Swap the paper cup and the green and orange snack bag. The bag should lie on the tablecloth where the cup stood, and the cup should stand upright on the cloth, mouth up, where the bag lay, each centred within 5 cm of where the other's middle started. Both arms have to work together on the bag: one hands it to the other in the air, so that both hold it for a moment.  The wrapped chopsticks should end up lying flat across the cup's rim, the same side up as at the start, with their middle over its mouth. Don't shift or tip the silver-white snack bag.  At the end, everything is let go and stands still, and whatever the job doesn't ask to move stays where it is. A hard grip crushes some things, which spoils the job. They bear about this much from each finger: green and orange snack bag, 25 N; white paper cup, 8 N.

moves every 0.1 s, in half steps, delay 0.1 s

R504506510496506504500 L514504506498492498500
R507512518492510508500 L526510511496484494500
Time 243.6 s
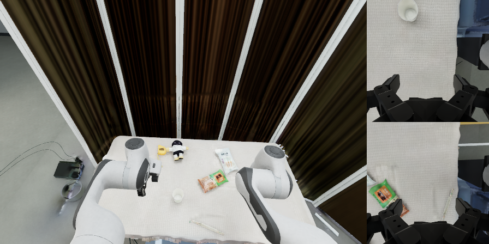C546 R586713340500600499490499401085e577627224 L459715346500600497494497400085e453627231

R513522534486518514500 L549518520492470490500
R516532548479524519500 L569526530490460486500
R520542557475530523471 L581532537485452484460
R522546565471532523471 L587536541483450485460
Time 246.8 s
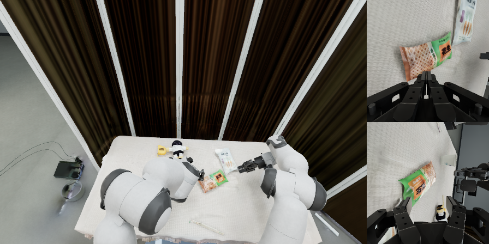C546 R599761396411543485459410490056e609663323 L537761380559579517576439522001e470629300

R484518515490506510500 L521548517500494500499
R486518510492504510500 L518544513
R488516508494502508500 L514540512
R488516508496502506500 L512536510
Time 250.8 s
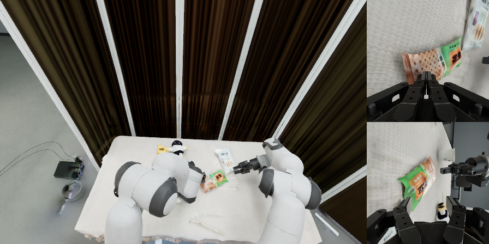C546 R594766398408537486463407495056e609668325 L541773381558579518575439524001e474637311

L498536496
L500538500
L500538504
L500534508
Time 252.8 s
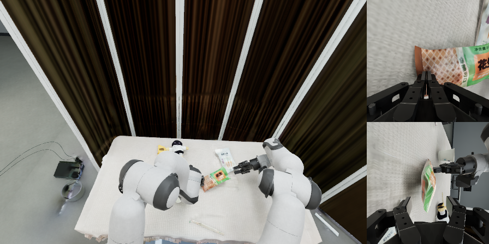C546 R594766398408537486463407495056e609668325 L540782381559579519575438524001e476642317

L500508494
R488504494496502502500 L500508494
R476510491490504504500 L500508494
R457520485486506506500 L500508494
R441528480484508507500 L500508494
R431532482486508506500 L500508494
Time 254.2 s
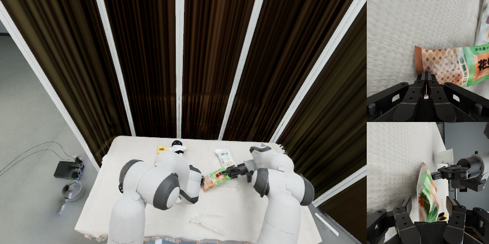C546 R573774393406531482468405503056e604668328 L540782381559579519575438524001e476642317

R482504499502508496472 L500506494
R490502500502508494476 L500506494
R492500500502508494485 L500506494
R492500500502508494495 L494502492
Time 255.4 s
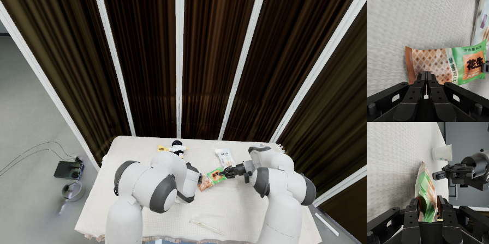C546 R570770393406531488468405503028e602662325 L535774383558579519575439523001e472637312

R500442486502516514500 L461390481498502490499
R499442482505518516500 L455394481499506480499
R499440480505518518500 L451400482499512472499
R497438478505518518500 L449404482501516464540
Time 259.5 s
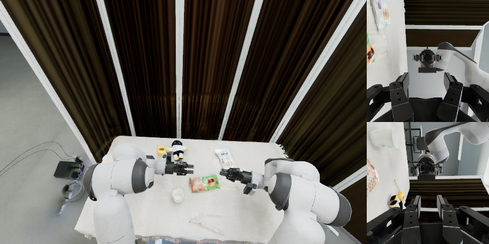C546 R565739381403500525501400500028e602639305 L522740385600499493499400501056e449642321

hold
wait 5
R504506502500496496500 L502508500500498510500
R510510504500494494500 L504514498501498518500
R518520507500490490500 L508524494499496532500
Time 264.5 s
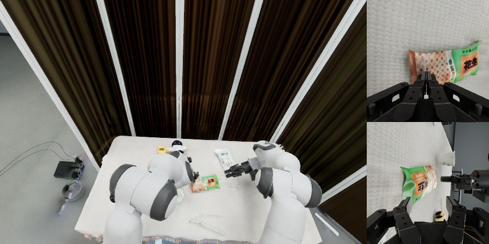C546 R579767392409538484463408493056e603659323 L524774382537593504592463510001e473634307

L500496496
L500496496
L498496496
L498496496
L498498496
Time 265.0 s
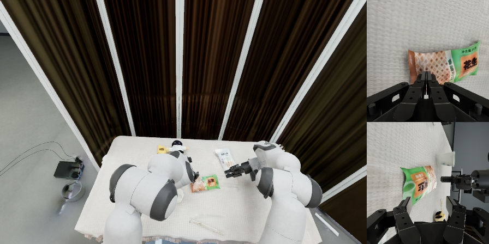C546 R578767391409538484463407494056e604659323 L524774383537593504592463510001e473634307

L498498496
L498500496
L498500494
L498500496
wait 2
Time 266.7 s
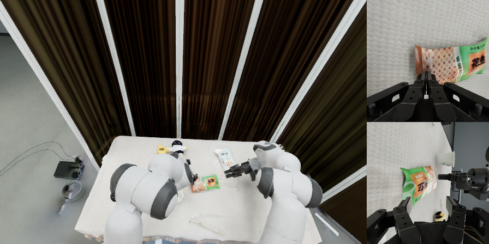C546 R578767391409538485463407494056e604659323 L522778380536593502592464512001e474635309

L500534514
L503530516
L503528516
L503526518
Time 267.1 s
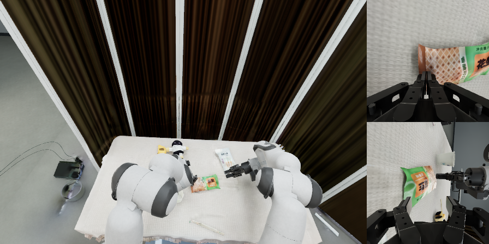C546 R578767391409538485463407494056e604659323 L522780379536593502592464511001e474636310

L503524518
L503524518
L505524518
L505524518
L505524518
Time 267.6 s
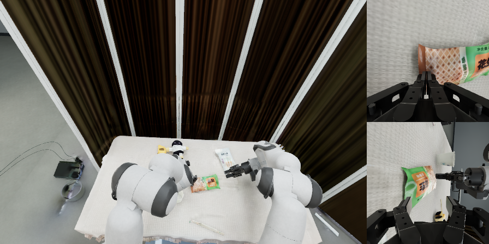C546 R578767391409538485463407494056e604659323 L522780380537593503592463511001e474636310

L505522516
L506518512
L506512506
L506506502
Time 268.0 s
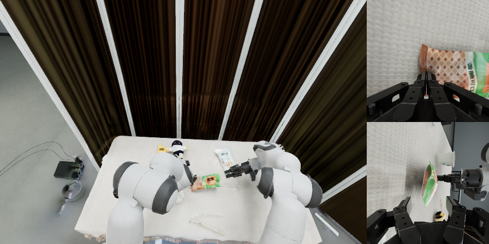C546 R578767391409538485463407494056e604659323 L522782382537593504592463510001e474637312

L504504498
L502504498
L502504496
L502504496
R490504494494506504500 L502504496
R480508487488514506500 L502504496
R461516477482524509500 L500504496
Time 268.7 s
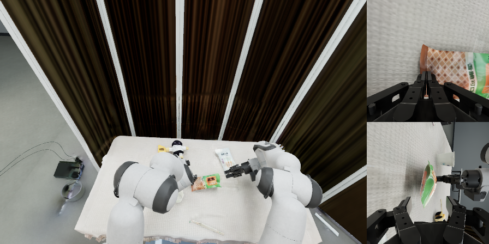C546 R578768391408537485464407495056e603659323 L522783382537593504592463510001e474638313

R449520472476530509500 L500504496
R437518470476528507500 L502502496
R431514472480524507500 L502502496
R429510480486516502500 L502502496
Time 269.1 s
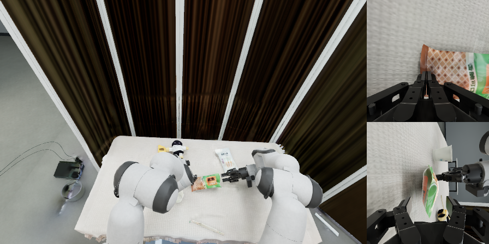C546 R570772386405531494468405508056e603658323 L522783382537593504592463510001e474638313

R434506490490510500500 L502502496
R450502498492506498500 L502502496
R458500501494504498500 L502502496
R464500505 L500502496
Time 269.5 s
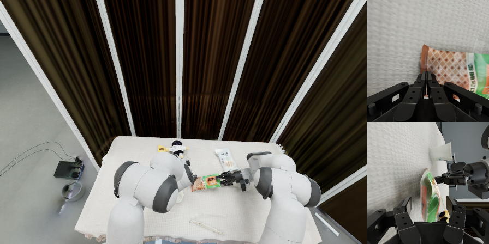C546 R562775384405530496469405511056e600657322 L522783382537593504592463510001e474638313

R468500505 L500502496
R472500505 L500502496
R474500505 L502502496
R476500505 L502502496
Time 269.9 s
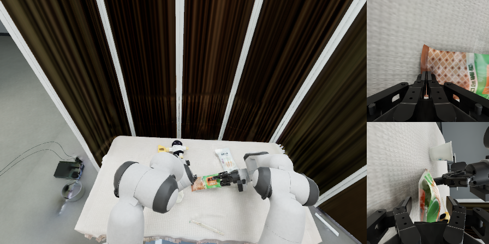C546 R558775384405531496469406512056e599657323 L522783382537593504592463510001e474638313

R476500507 L502502496
R478498507 L502502496
R482498507 L502502494
R484498507 L502502494
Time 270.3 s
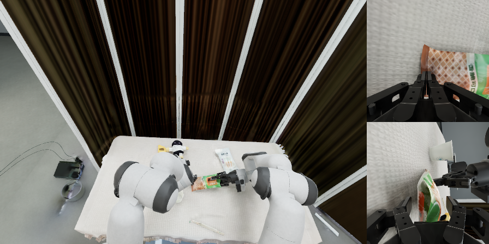C546 R556776384405531496469406512056e598657323 L522783382537593504592463510001e474638313

R488496506 L502502494
R490496506 L502502494
R492496506498502500472 L502500494
R492496506498502500472 L502500494
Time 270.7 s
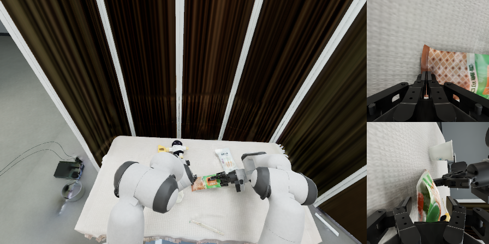C546 R556776384405531496469406512052e598656323 L522783382537593504592463510001e474638313

R492496506498502500476 L502500494
R492496504498502500485 L502500494
R496498504498502498495 L502500494
L500500494
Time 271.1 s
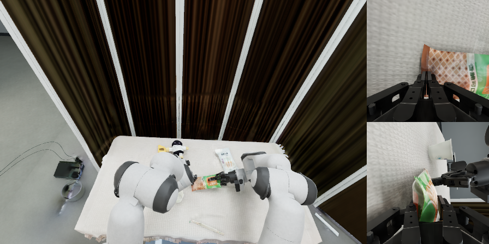C546 R555776385405531497469406512028e598656323 L522783382537593504592463510001e474638313

L502500494
L502500494
L502500494
L502500494
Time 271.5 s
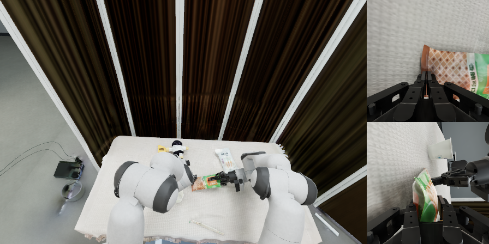C546 R555775385405531497469406513028e597656323 L522783382537593504592463510001e474638313

L502500494
L502500494
L502500494
L502500494
L502500494
L500500494
L500500494
L500500494
L500500494
L500500494
L488490494500498498499
L476480493
R500498498 L460462493500500490499
R500494498 L446442492499502482499
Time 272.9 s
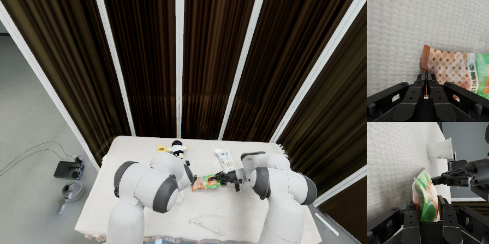C546 R555776385405531497469406513028e597656323 L521783382538592504592462510001e472637313

R498480498502500506500 L438422494501504468499
R498466498504500512500 L438402496503506456499
R496444498509502520500 L440392498504506450499
R492424496513502530500 L444390496504506446499
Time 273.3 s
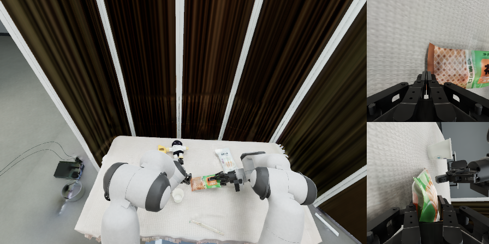C546 R554774385404529497471405513028e597655322 L514776382554584502584446509001e465634311

R490412494515502536500 L446394494506506446499
R488408492517502537500 L448398490506508444499
R484408491519504537500 L444404490506506444540
R480410489519504537500 L442406492506506444540
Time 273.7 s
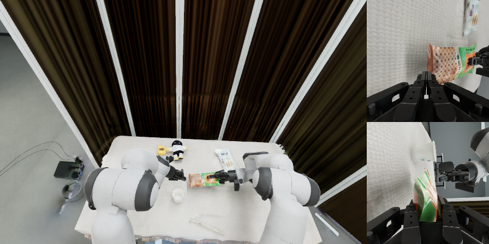C546 R551764384401515499485402508028e599654321 L508763382576565500565424506005e456631307

R473414485517504531500 L440408492504506446540
R469416483515506526500 L440410494504506446540
R465420481511506518500 L442412500504506446534
R461418479508506514500 L442418502504506444525
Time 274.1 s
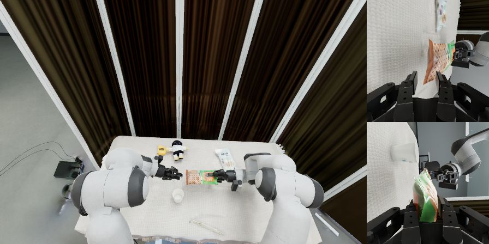C546 R545755383400504502496400504028e599651318 L501752380591541498541409503039e449632308

R463424479508506510500 L450436504504506450517
R469434481508506506500 L458456503503506456508
R475446483506506504500 L468470503503506464500
R484460487506504502500 L476478503501506472500
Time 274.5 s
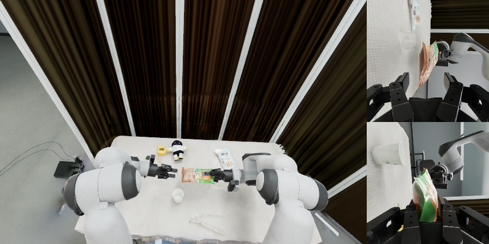C546 R539747380400500504500400503028e597646314 L495744380598519498519402501056e443635311

R488470490506504502500 L482482503501506478500
R488474494506504500500 L484482505501506480500
R488478496506504500500 L484482503501506482500
R488478496506504500500 L482482503501506482500
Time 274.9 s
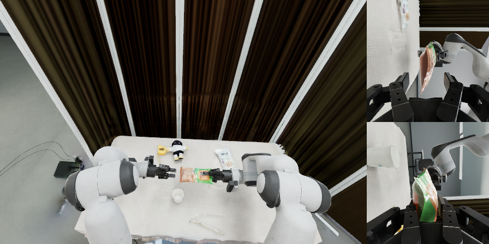C546 R537744378400500505500400503028e595643312 L495743380600509496509400501056e439639316

R490478498506504500500 L482484503501504484500
R492480498506502500500 L482486503500504486500
R494480500506502500500 L482486501500504488500
R496484502506502500500 L482484501500502492500
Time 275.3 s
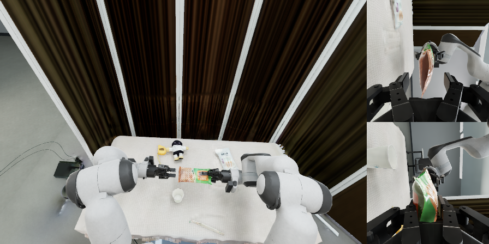C546 R535742377400500505500400503028e594641310 L495743380600502495502400501056e438641318

R498486502506502502500 L484484501502502494500
R500488504506502502500 L484484501
R502490504506502502500 L484482501
R502490504506502502500 L486486500
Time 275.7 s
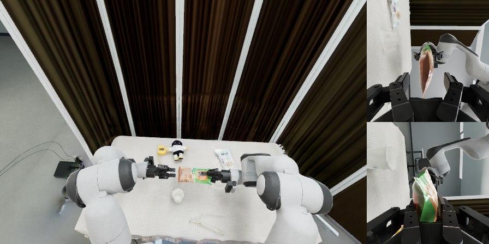C546 R534742377400500505500400503028e594641310 L494742381600500495500400500056e437642319

R502490504506502500500 L490492498
R502490504 L494496494
R502490502 L498500492
R504494502 L500502492
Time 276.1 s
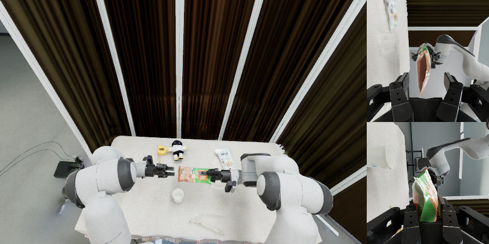C546 R534741378400500506500400501028e594640310 L493741381600499495499400499056e436642319

R504498500 L500502494
hold
hold
hold
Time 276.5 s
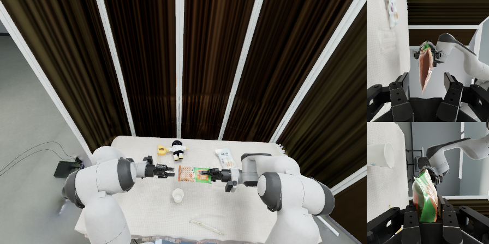C546 R535741378400500507500400500028e594640309 L493742380600499494499400500056e436642319

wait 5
L514496498498500504500
L528496497498500506500
L546494494498500508500
L562496494500498508500
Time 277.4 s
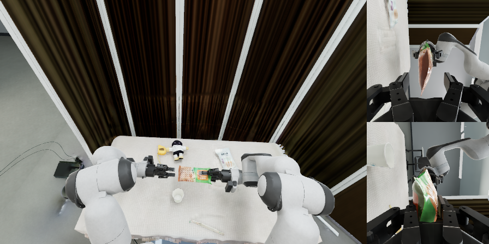C546 R535741378400500506500400500028e594640309 L495741380600500492500400500056e438642319

L570500496498496508500
L574500498498494506500
L570502500498492504500
L564504500498490502500
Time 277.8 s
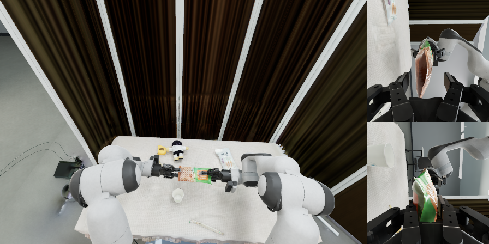C546 R535741378400500506500400500028e594640309 L505740379599502489502400499056e442640318

L550504502498490502500
L540506503498490502500
L526504505498490502472
L516504505498490502472
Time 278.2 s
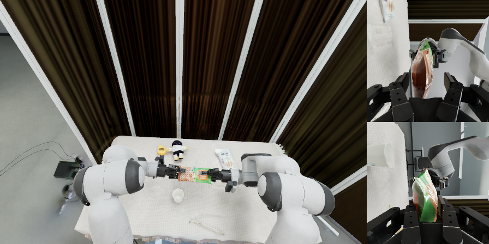C546 R535741378400500506500400500028e594640309 L511741378599502489502400500052e444640318

L510504506500490504476
L506504506500490504485
L508502506500490502494
L508498504500492500500
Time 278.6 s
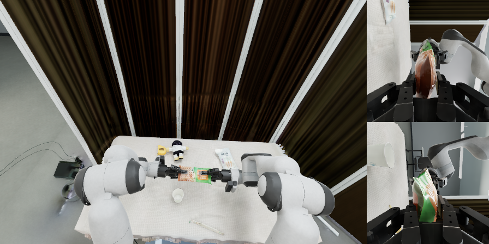C546 R535741378400500507500400500028e594640309 L511741379600503491503400500028e444640318

L508496502
L504496502
R496500498 L502498500
R496500498
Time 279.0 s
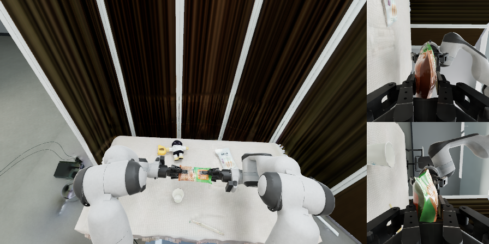C546 R535741378400501507499400500028e594640309 L512741379600503494504400501028e444639317

R496500498
R496500498
R496500498500498502540
R496500498500498502540
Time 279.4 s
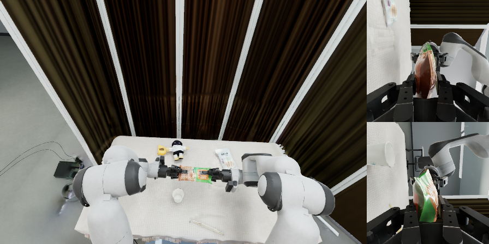C546 R535741378400500507500400500032e594640309 L512741379600503494503400500028e444639317

R496500498500498502540 L490498500
R496500498500498502540 L480500501
R498498500500498502535 L456498501
R500496502500500500526 L434498502
